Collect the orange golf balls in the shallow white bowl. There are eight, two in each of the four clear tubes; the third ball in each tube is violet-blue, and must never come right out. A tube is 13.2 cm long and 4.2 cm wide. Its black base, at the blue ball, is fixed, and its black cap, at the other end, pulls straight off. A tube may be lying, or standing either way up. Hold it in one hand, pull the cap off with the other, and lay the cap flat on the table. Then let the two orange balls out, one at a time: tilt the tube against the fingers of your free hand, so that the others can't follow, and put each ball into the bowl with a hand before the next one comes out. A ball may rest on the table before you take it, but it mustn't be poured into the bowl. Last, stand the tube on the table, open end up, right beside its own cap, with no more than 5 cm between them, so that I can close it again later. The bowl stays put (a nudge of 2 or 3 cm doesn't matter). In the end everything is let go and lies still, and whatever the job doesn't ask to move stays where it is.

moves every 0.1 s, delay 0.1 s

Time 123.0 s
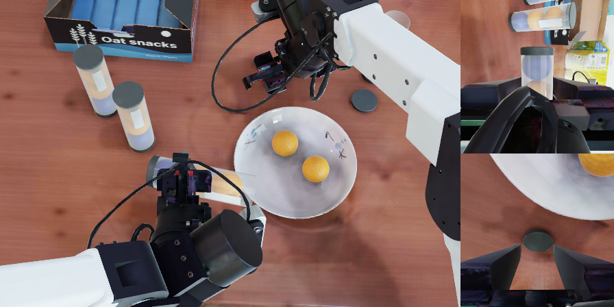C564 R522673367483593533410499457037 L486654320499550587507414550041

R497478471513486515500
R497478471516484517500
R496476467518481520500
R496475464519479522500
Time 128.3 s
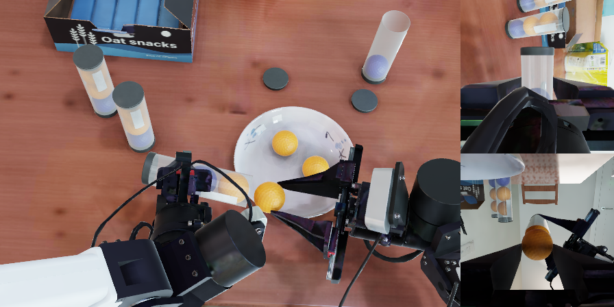C564 R516652310405514526474500404037 L485654320497549587511414549041

R515503512499499493490 L501502500499500495490
R506509525497499487490 L501501500499500497490
R500512534496499483490
R493519542494500478490
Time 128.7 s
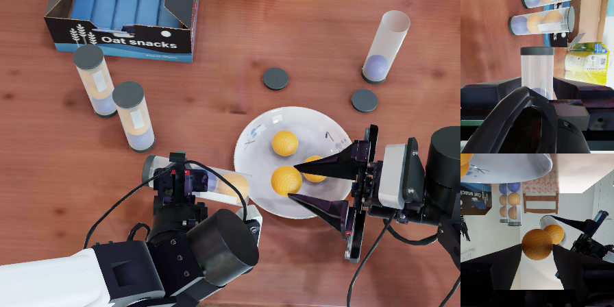C564 R519652320407527524475501403037 L485654320498550587509414550041

R490525546493501474490
R487529541494500475490
R488532534495500477490
R490533521496500484490
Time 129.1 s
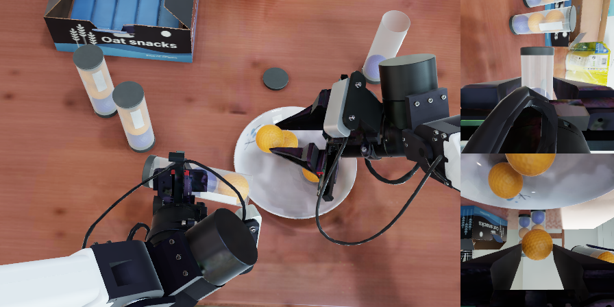C564 R514661338420555521475501403037 L485654320499550586508414550041

R493530511498500491490
R495522504499500496490
R496514504
R498505503
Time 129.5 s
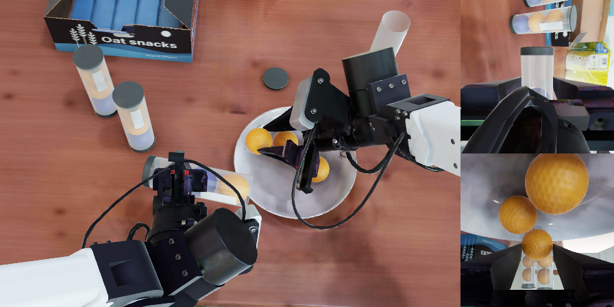C564 R512671340424562520475500403037 L485654320499550586508414550041

R499502502
R500500501501500501514
R500500501501500501512
R502495501500500500509
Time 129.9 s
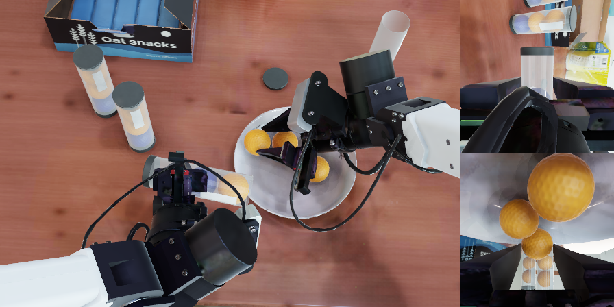C564 R512671340424562520475501403047 L485654320499550586508414550041

R505489500
R510481493500500503500
R513475486501500506500
R514472472503499514490
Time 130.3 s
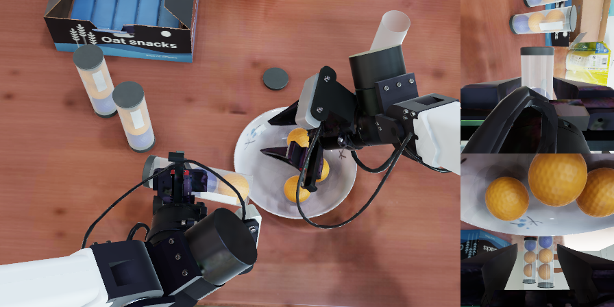C564 R514666339423561521474501403047 L485654320499550586508414550041

R513472460504499521490
R509475456505499524494
R505476457506499525500
R500479463506499522500
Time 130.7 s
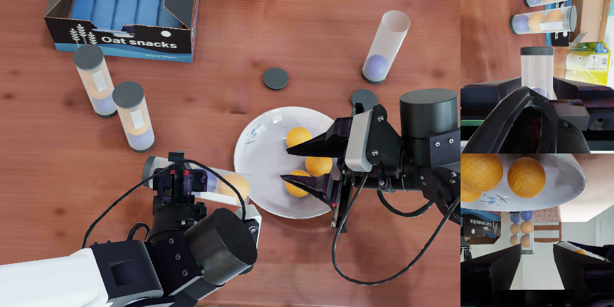C564 R519658323411540523474499403038 L485654320499550586508414550041

R497481470506500519500
R491485480505500514500
R486488486504500510500
R484493495502501506500
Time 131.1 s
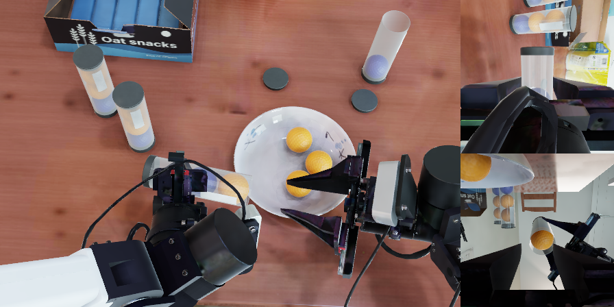C564 R516654311405518524476500403037 L485654320499550586508414550041

R484498502501502503500
R487499505
R490500505
R495500504
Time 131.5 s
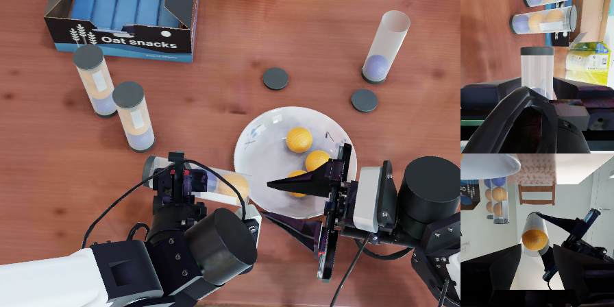C564 R510653311404514524476500403037 L485654320499550586508414550041

R499500502
hold
hold
hold
hold
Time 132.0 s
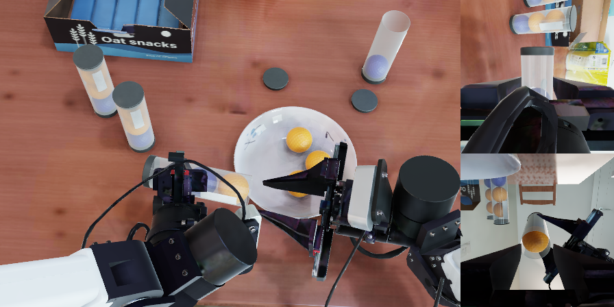C564 R510653311404515525475500403037 L485654320499550586508414550041

hold
hold
R500500501 L500498500500500502490
L500497500501500504490
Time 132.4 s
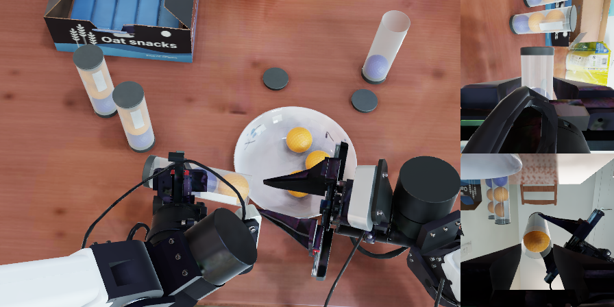C564 R510653312404514525474500403037 L485654320499551586508414550041

L499493500502500510490
L498490500503500515490
L498488500504500517490
L498489500504500517490
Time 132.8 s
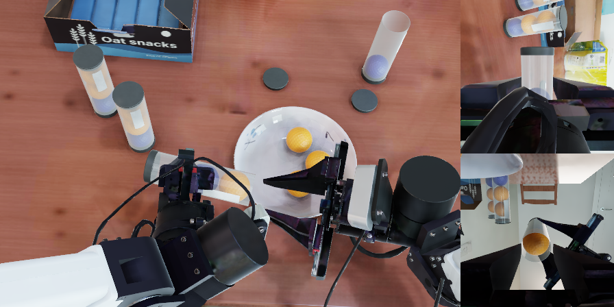C564 R510653312404514525474501403037 L485651320495548588516414548041

L497492499503500514490
L497494499502500511490
L498496499502499508490
L498498500501499505490
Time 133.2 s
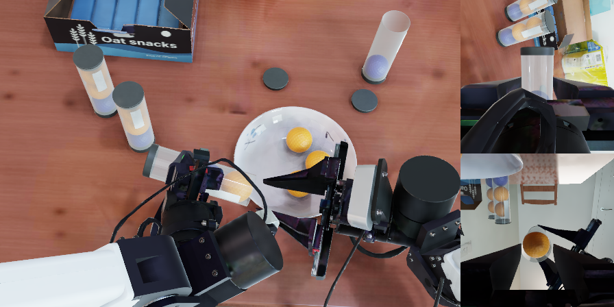C564 R510653312404514525474500403037 L485648320489544589527415545041

L498499500501500503490
hold
hold
hold
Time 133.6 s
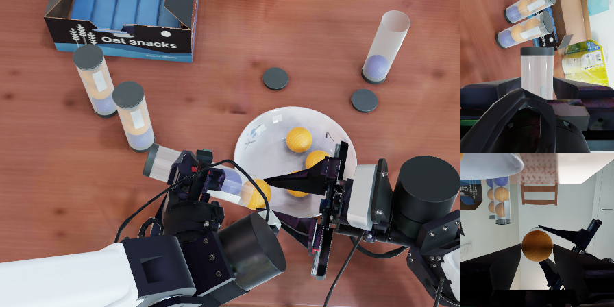C564 R510653312404514526474500403037 L485648320488543589529415545041

R500500500500499500463
R499500500500499500463
R499500499500499500464
R500500499500499500465
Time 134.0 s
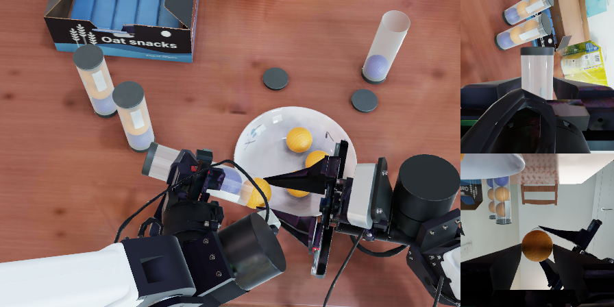C564 R510653312404514526474500403037 L485648320487543590530415544041

R500500499500499500465
hold
hold
hold
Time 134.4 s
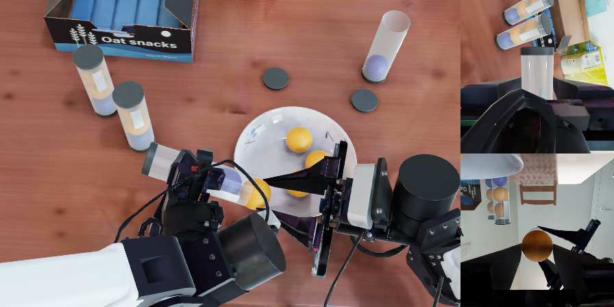C564 R510653312404514525475500403037 L485648320487543590530415544041

L499505500498500494490
L497510500497500488490
R504500499 L498515501496500482490
R508499498 L501516502496500479490
R516498497 L503516502496500478490
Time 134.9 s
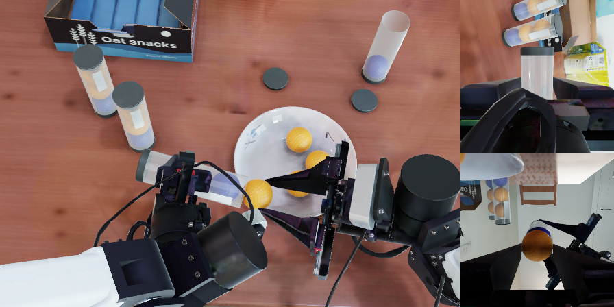C564 R511653312404515525475500403037 L483652320493547588519414548041

R522497496500501499490 L504514501496500478490
R521500501498503495490 L505511501496501481490
R517504507496504491490 L505509501497501484490
R510512518492508484490 L505501506498500489490
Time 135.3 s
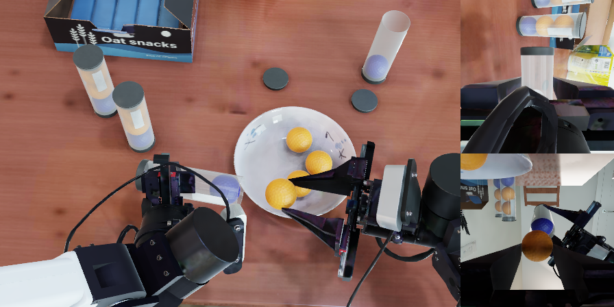C564 R519652312406519528472500404037 L482658320504553585499415553041

R505518527489512478490 L505494510499500493490
R500525535486516471490 L507485520500499492490
R498530539484519467490 L508480528500499490490
R497534535485519468490 L513475542500497481490
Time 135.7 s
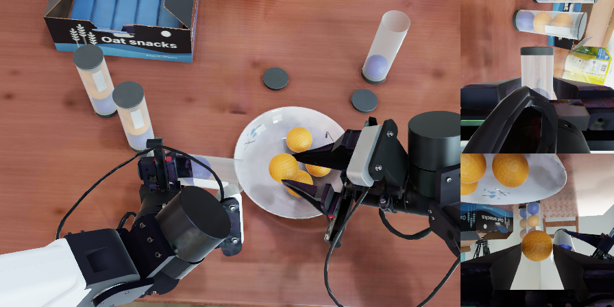C564 R518658326423552537455498411037 L484653327507552585490416553041

R498536529486517470490 L516474551500496474490
R498534518490512480490 L522477558500495467490
R499532511494508488490 L526480560500494464490
R499523506497504495490 L529488560500493462490
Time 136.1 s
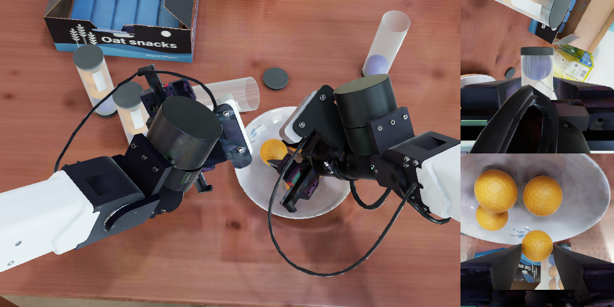C564 R517669333446575538442500418037 L489646345515550585461423552041

R497514505 L532494560501493461490
R497504504 L534503558501493461490
R498501503 L535508556501493462490
R499499502501501500514 L536516552501493462490
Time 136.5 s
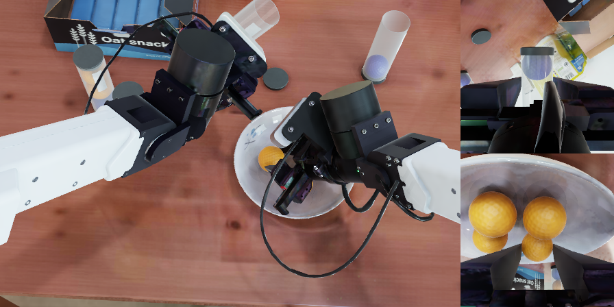C564 R517674334449577538441500419037 L503647371527540588423454544041

R499499502501501500512 L536521549501493462490
R501495501501501500509 L533526542501494466490
R502491500 L530528536501495470490
R505480494501499503500 L524528527501497479490
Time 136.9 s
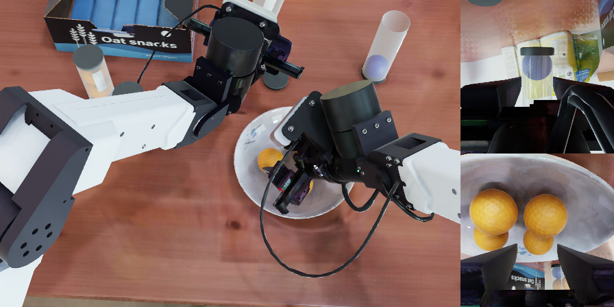C564 R517673335448576539441501419047 L515658387531529590407489536041

R508473489502497506500 L519528520501499486490
R507468478507491516511 L512524511501500492490
R505467470511486525511 L508522505501501495490
R502464466514482530506 L505516502501501497490
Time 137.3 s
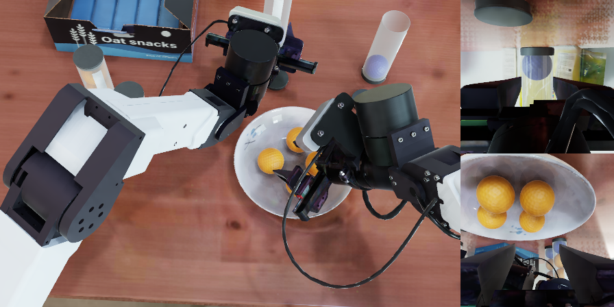C564 R520663327433563539447497415057 L520669392532526591406500533041

R499461465516481532500 L504511501
R498467468515483528500 L503505501
R499472473513486524500 L503502501
R499477479509490518500 L503502501501501499526
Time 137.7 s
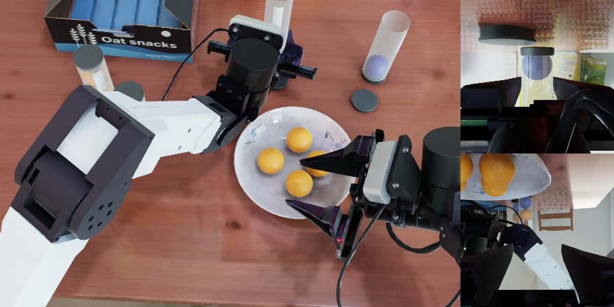C564 R520653316411532532465497406057 L520671392532525591406501533041

R500480482507492513500 L502502500501501499526
R500485487504495508500 L502503500500501499522
R500490490502498505500 L501505499500501500505
R500494495 L501505499
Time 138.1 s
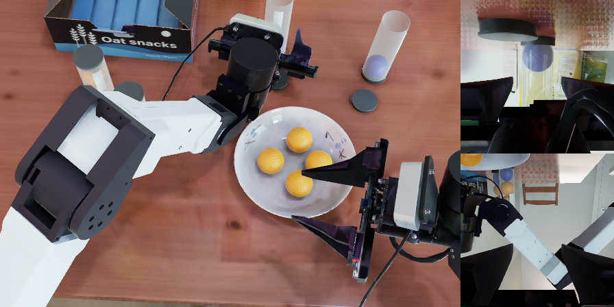C564 R520647309405515526474501404057 L520671392532524592406501533065

R500497498 L501503499
L501501499
L501501500
hold
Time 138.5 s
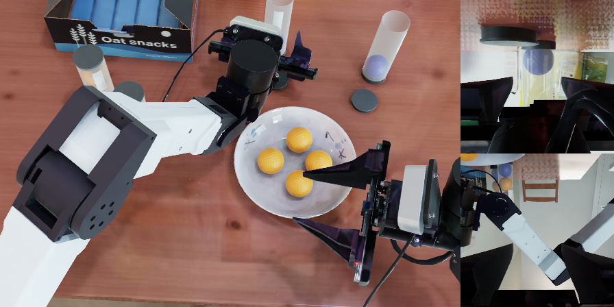C564 R520646309405514526473501404057 L520671392533524591406501534065

hold
L499497496
L497494492
L495486482
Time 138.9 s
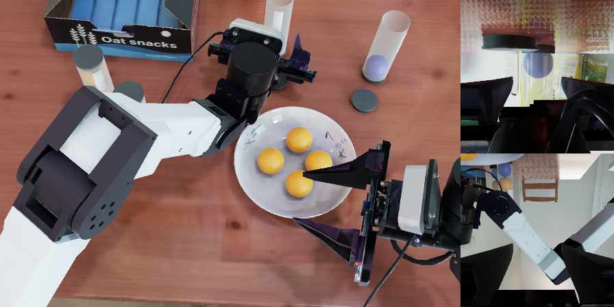C564 R520646309405514526473500404057 L520673390533526591406501534065

L492477476
L487476463501497499505
L482480452501495499505
L477486444501489498500
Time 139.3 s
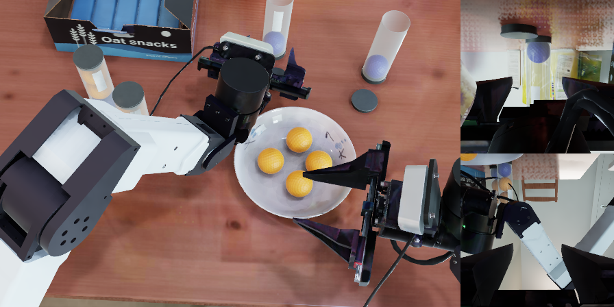C564 R520646309405514526474500404057 L515667376532526591406500533069

L472490442501484498500
L464495442500481498500
L459497444500480498500
L453498447501480498500
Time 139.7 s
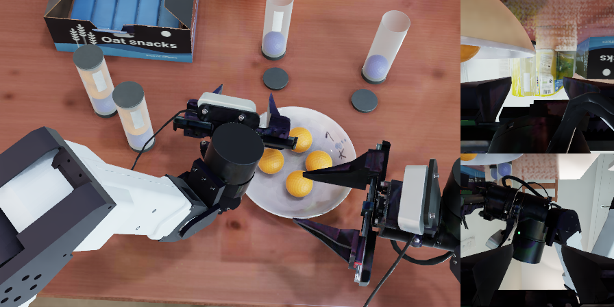C564 R520646309405514526474500404057 L505666355517527595402499518070

L449499449501480498500
L444501456501480497500
L440503461501480498500
L446504475501485499500
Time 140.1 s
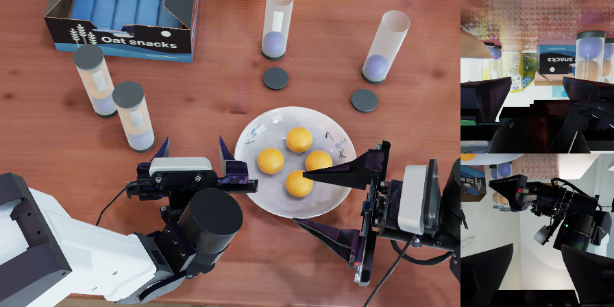C564 R520646309405514526474500404057 L482667335492527596400500492070

L454504488501490499500
L470502501501494498500
L483500507502496498500
L493499508
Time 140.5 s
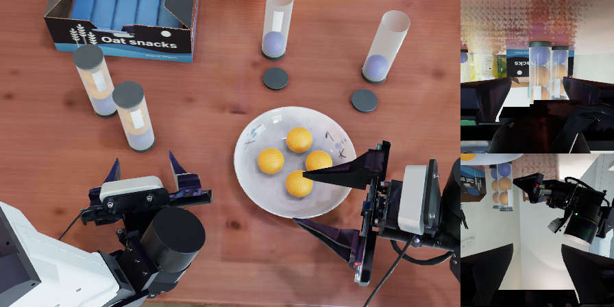C564 R520646309405514526474500404057 L470669334484526595401501483070

L496500507
L498499504
L498499501
L498499500
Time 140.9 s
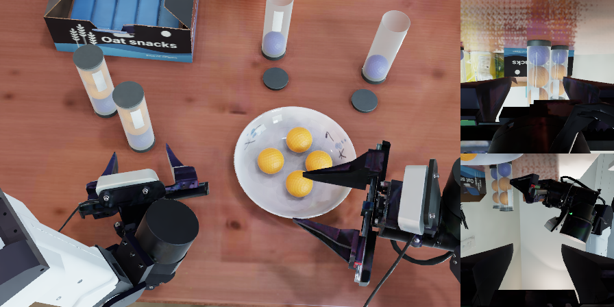C564 R520646309405514526474500404057 L469669335484526595402502483070

L498500500
L498500500
L498499500
L498499500
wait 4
L498502508
L496504516
L496506523
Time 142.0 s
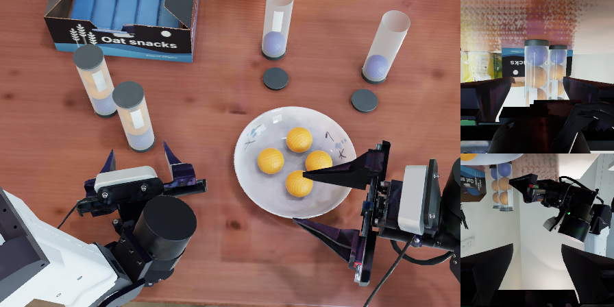C564 R520646309405514526474500404057 L468670338482526595402501481070

L497507527
R496501501 L498506525
R492502502 L499505520
R486503505 L500503512500502500460
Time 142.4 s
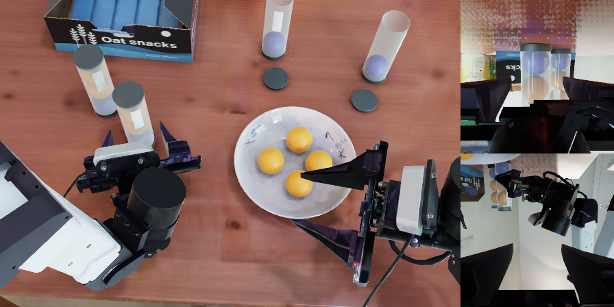C564 R519646308404514525475500403057 L466672348482526595402501481070

R481504507 L501502507500502500460
R484503507 L502502503500501500460
R489502506 L501501501500500500460
R495501504 L501501500500500499460
